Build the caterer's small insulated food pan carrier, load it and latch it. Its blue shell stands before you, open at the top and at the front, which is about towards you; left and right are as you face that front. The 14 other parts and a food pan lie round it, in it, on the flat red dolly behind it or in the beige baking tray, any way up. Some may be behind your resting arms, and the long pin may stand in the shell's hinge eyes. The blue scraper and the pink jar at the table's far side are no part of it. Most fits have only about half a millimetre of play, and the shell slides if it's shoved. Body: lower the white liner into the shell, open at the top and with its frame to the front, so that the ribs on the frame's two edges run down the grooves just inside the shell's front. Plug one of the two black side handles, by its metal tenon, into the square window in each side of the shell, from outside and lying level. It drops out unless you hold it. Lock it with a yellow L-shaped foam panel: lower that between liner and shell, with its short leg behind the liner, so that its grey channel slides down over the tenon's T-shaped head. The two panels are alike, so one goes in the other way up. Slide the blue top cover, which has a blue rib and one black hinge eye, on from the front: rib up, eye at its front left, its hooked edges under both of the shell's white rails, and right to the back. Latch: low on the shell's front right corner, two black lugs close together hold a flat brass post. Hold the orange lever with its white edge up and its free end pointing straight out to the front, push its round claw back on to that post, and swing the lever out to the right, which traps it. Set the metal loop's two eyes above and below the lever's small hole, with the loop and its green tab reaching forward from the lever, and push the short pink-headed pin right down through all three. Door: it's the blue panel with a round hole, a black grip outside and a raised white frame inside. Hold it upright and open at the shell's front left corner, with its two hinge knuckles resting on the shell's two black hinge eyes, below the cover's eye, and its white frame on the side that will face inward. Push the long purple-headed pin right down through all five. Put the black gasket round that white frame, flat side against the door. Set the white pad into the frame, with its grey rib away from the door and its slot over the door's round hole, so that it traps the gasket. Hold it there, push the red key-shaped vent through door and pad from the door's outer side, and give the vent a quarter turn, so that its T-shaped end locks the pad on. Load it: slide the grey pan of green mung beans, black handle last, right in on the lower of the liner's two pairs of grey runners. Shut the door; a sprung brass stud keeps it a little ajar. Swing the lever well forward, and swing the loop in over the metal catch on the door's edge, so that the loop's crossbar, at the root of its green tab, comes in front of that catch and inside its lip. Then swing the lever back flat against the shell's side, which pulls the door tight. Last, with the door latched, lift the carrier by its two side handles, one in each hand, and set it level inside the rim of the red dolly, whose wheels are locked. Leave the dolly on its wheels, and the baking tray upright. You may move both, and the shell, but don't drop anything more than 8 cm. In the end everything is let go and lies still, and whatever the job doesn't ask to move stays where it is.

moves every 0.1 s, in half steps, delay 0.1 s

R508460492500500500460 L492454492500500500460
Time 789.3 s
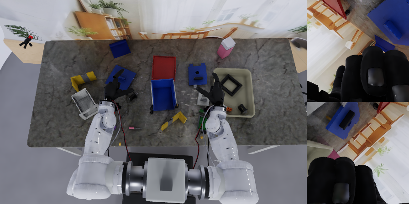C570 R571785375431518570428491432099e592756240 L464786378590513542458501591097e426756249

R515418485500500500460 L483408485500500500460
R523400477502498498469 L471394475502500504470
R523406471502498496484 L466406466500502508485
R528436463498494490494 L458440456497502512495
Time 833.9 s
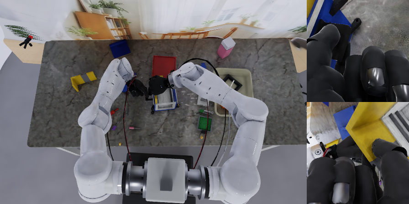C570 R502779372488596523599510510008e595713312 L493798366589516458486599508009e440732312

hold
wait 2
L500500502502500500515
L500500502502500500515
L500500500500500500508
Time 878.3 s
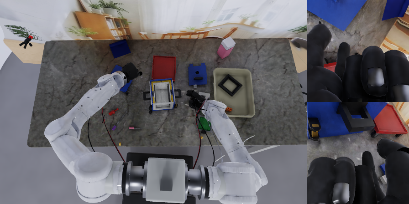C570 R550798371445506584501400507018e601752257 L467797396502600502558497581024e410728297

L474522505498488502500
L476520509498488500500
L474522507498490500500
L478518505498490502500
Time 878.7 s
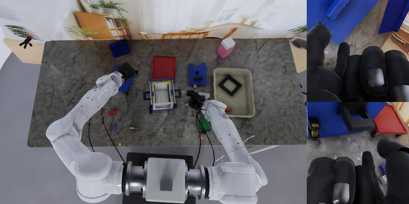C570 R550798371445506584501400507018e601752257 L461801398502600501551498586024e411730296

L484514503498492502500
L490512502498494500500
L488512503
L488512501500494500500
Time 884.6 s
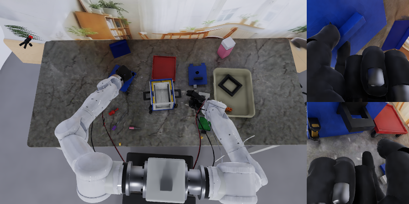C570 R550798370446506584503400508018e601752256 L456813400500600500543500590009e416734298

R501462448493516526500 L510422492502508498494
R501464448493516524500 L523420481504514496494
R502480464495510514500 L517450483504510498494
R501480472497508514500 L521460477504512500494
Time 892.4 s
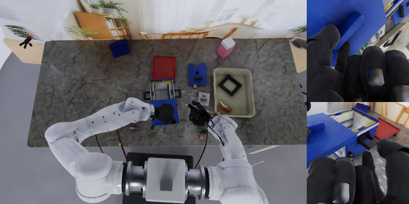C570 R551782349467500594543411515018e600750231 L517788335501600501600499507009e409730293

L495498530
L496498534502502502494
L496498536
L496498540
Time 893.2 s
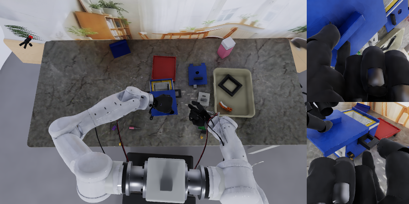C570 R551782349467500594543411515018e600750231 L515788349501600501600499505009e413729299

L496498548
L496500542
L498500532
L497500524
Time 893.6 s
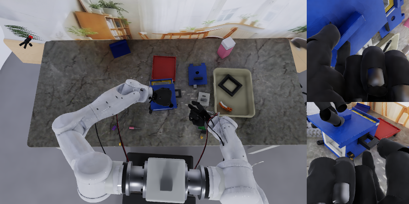C570 R551782349467500594543411515018e600750231 L514788357501600501600499505009e416728302

L499500520
L499500518
L499500516
L499500514
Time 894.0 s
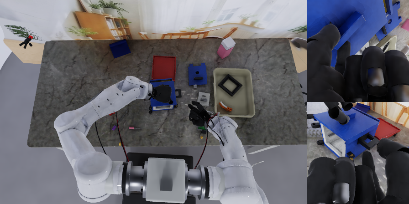C570 R551782349467500594543411515018e600750231 L514788361501600501600499505009e417728304

L499500514
L499500514
L498500508
hold
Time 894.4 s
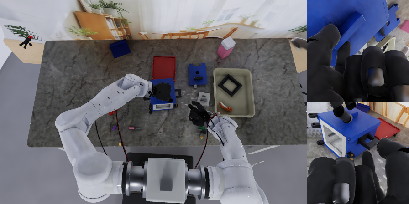C570 R551782349467500594543411515018e600750231 L514788364501600501600499505009e419727305

hold
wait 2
L500500502502502500515
L500500502502502500515
L500498502500500500508
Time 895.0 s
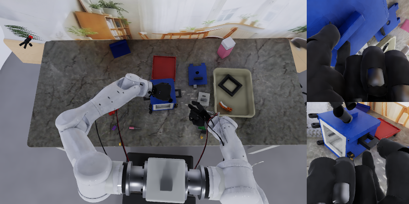C570 R551782349467500594543411515018e600750231 L514788364501600502600499504013e419727306

hold
hold
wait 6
R502502500508492490500 L498478500
R506504500517484477500 L498454500
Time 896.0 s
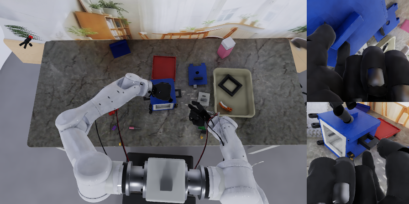C570 R551782349466500594541410515018e600750231 L514787364501600501600499504017e419727306

R508508498517480475500 L498440506
R512512497515480475500 L498442504
R520512501515480475500 L498464504
R524514501515480475500 L500486504
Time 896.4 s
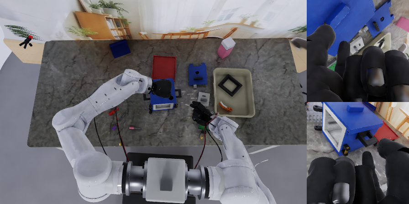C570 R553783349453495588522403507018e606746232 L514777364501600501600499504017e417724306

R528514503517480473500
R528514503517480473500 Le494484506
R530514503515480475500 Le494482506
R530514503513478475500 L494500502
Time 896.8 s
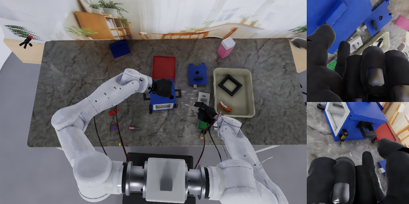C570 R559785349439495579503400496018e614741234 L514776364501600501600499504017e416723307

R530514505513478473500
R530514505513480473500
R530514503513480473500
R532514502511480471500
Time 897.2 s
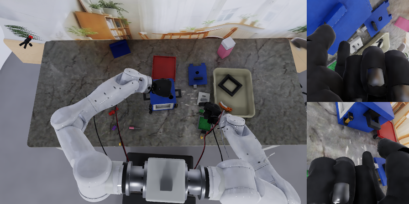C570 R564788350427500568486402485018e620735238 L514776364501600501600499504017e416722307

R532514504511480471500
R530512505513478473500
R532514504511478473500 Le496486506
R532514504511480471500 Le496484506
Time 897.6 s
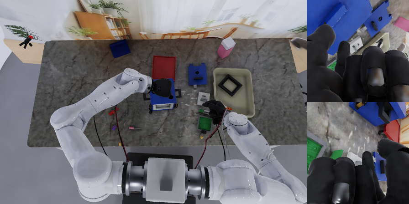C570 R570790351418511556470409473018e626728242 L514776364501600501600499504017e416722307

R532512504511480471500
R530514503509480472500
R532514504509480472500
R532512504507480472500
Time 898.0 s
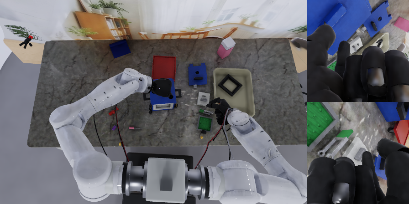C570 R577793351414525545456419461018e629723245 L514776364501600501600499504017e416720308

R532512504507482470500
R532512506507482470500
R530512505505482470500
R532512504504482468500
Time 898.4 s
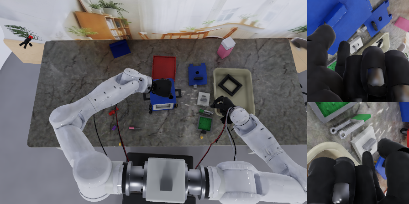C570 R583796352416542534446433450018e631720248 L514776364501600501600499504017e416720308

R530512505504482468500
R530512505505484470500
R530512505505484470500
R530512503505484470500
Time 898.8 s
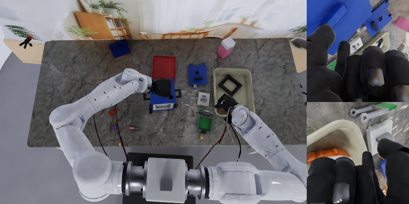C570 R589798353424560526439449440018e632718251 L514776364501600501600499504017e415720308

R530512503502486468500 Le498490504
R530512503502486466500 Le498488504
R526510505502486468500
R524512503500488468500
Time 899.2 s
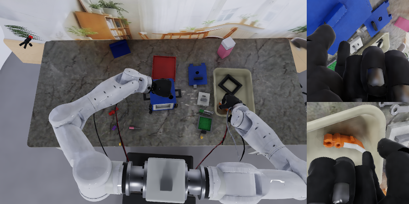C570 R596801353439577520436466432018e632717253 L514776364501600501600499504017e415719308

R512506503501494482500
R508506502501494486500
R514506503501492482500
R512508501499494482500
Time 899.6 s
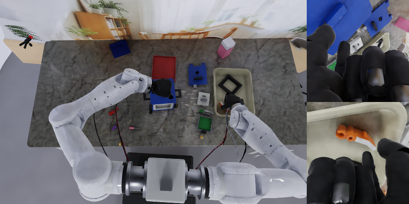C570 R599802354451585517435477427018e632717255 L514776364501600501600499504017e415719309

R510506502499496486500
R508506502501494482500
R512506503501492474500
R504506500499494482500
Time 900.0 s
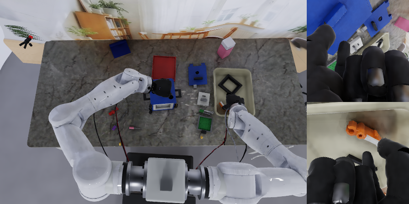C570 R603803354464592516436487424018e632718256 L514776364501600501600499504017e415719309

R498502502501494478500
R502502502500492468500
R492502500499494482500
R492502500e496510498
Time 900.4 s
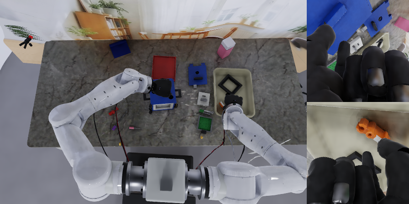C570 R604804354480597514438499421018e631719258 L514776364501600501600499504017e415718309

Re496508494
R496502498
hold
hold
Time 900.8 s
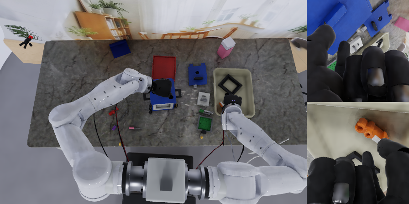C570 R603804354481597514439500421018e630721258 L514776364501600501600499504018e415718309

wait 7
R498516504502502500493
R496528506502502500493
R498532502502502498500
R500526502
R502522498
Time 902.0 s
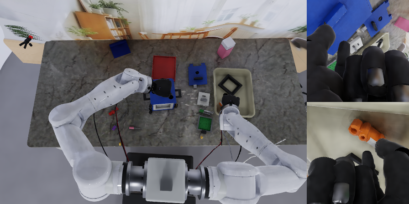C570 R602808356482597516438502421014e628724259 L514776364501600501600499504018e415718309

R504518496
R504518496
R504518496
R504518496e492516492
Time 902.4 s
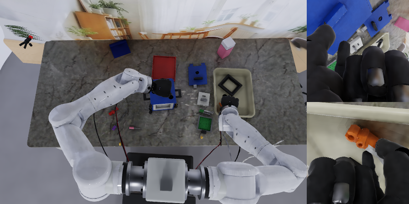C570 R602811355482597516438502422014e627726259 L514776364501600501600499504018e415718309

R504516496e492516490
R504510496
R504504498
hold
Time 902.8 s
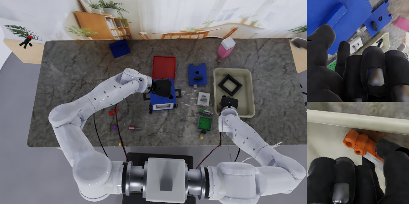C570 R602814355482597516438502422014e626728258 L514776364501600501600499504018e415718309

hold
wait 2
R500500500500500500487
R500500500500500500487
hold
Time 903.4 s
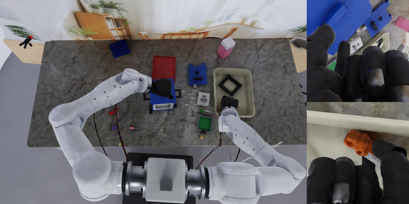C570 R603814355482597516438502422008e626728258 L514776364501600501600499504018e415718309

hold
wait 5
R502470502
R502440502
R494432508502494500496
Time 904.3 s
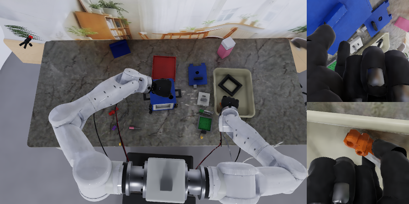C570 R603811354482597515438501422008e627726258 L514776364501600501600499504018e415718309

R482442507502488500496
R470458505500476500496
R460466506500466500496
R458472504500466500496
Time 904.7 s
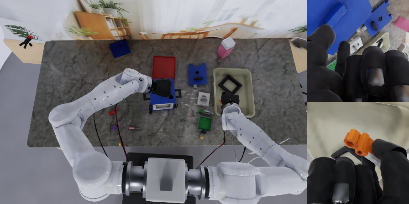C570 R598801355480597513448501414008e631720257 L514776364501600501600499504018e415718309

R458474504500466500496
R458474506502466500496
R460474506502466500496
R458476504500464500496
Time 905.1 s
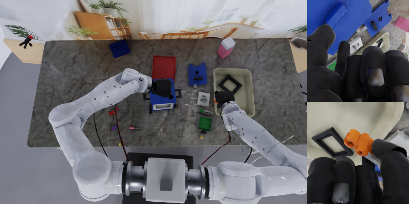C570 R590796356477597507472501404007e632716258 L514776364501600501600499504018e415718309

R460474506500466498496
R460474508500466500496
R458474506500466500496
R460478504502466500496
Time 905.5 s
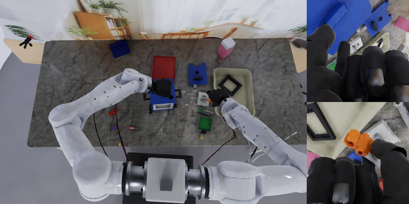C570 R580792356476597500498500400007e633714259 L514776364501600501600499504018e415718309

R456482500500464500496
R457494490500466500496
R459502484500468500496
R458518468500468500496
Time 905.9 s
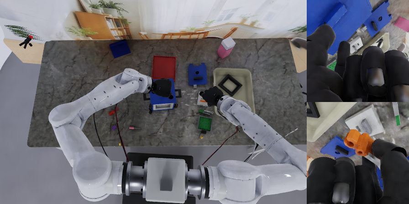C570 R572789355477597494524500403007e632714261 L514776364501600501600499504018e415718309

R458524460500466500496
R456530452498466500496
R456532452498466500496
R454532452498466500496
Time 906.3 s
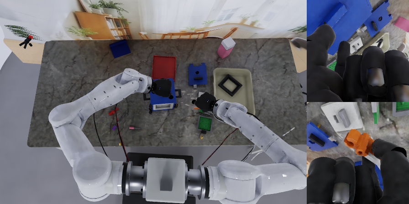C570 R563794347480597489548500412007e631716262 L514776364501600501600499504018e415718309

R454530452498468500496e488526501
R454528454498466502496e488528503
R454528454498466502496
R458528458498470500496
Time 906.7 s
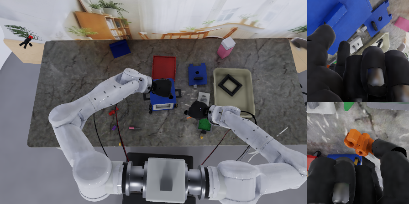C570 R553800337483597484568499427007e629721262 L514776364501600501600499504018e415718309

R462522466498474500496
R471516473498480500496
R483508487500490502496
R485506489500490502496
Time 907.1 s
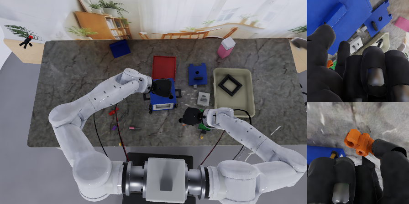C570 R547804330487597480580499440007e627724264 L514776364501600501600499504018e415718309

R485510487500488500496
R483508487500490500496
R487506489500492500496
R490504490500492500496
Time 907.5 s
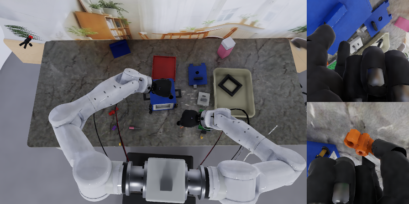C570 R544806327488597479584499445007e626726265 L514776364501600501600499504018e415718309

R490506490500492500496
R490506490500492500496
R490506490500494500496
R494502496
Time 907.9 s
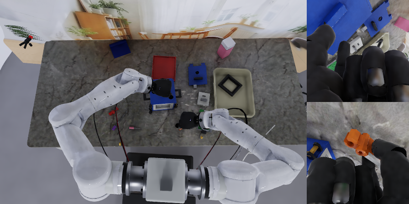C570 R542807325489597478587498450007e625727266 L514776364501600501600499504018e415718309

hold
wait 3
R500510500500496500496
R500518500500492500496
R500522500500494500496
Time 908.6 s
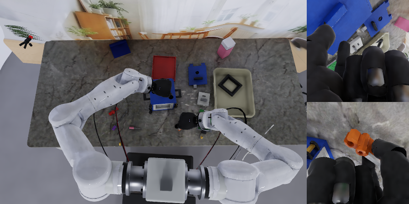C570 R542809325490597478588499453007e625727267 L514776364501600501600499504018e415718309

R500512500
R500510500500498500496
R500512500500496500496
R500516500
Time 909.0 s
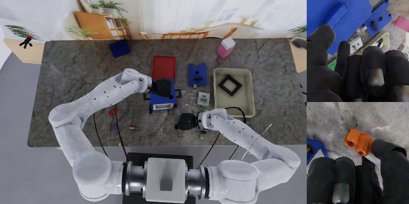C570 R542812325490597478589499455007e623729268 L514776364501600501600499504018e415718309

R500516500500496500496
R500512500
R500506500
hold
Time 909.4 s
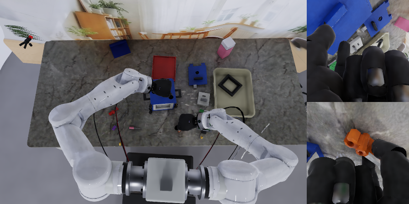C570 R542814325491597478590499457007e622730269 L514776364501600501600499504018e415718309

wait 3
R500500500500498500515
R500500500500498500515
R500500500500500500508
hold
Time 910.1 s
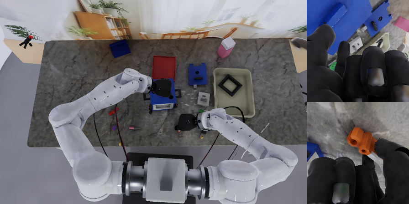C570 R542814325491597478591499458014e622730269 L514776364501600501600499504018e415718309

hold
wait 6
R500480500 L511514475504510500500
R500460502 L520528451508522500500
R500462504 L517530447504520502500
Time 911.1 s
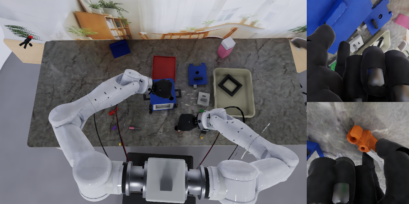C570 R542812324491597477591499458015e623729268 L515777362501600504600499499018e415719308

R500462506 L518528449504520502500
R502456504 L523528443508524500500
R500462506 L520524449506520500500
R525476521504506502500 L519526447506520502500
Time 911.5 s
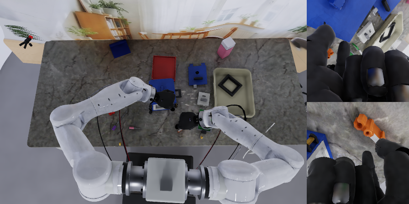C570 R542805324491597477591499458015e625726267 L519783351502600509599500484018e416720308

R550484534504512502500 L523530443508524502500
R550490532504512500500 L519524447504520500500
R548490532504512500500 L518524453504520500500
R554488537504514502500 L522528451508524502500
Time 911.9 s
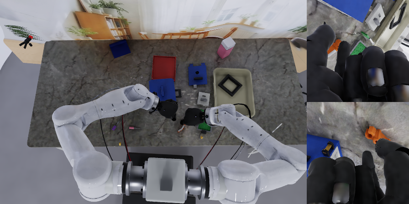C570 R549801329488597481588501452015e628722266 L522788342503599514595502470018e417721308

R548492532504512500500 L518522459504518502500
R548490532504512500500 L520522463506520500500
R554486535504514502500 L524530463510526500500
R548490532504512500500 L519524471506520502500
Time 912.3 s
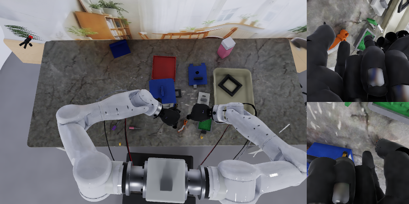C570 R558799336485598484583504445015e630719264 L526793334505598519589504455018e420722310

R523496515 L519524475506520502500
R504498504 L525530473510528502500
L517522479506518502500
L515520483506516502500
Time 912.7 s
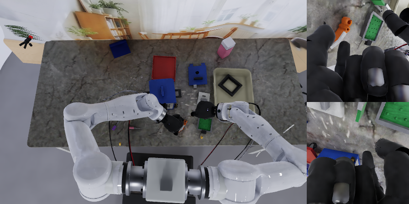C570 R562798338485598486581504442015e631717264 L530798328507597523581508441018e425723312

L517522483508520500500
L519522477506518500500
L510514490504510502500
L510510492502510502500
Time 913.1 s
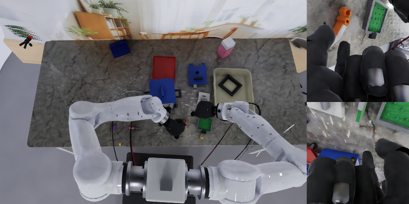C570 R563798338485598486581504442015e631717264 L533802324510596526573511433018e429724314

L510510492504510500500
L510512492504510500500
L508512492502508502500
L510510492504508502500
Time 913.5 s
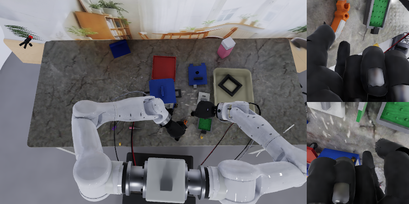C570 R563798339485598486581504442015e631717264 L535804322511596527569512428018e432724315

L508508492504508500500
L508508492502508500500
L504506496
L504502500
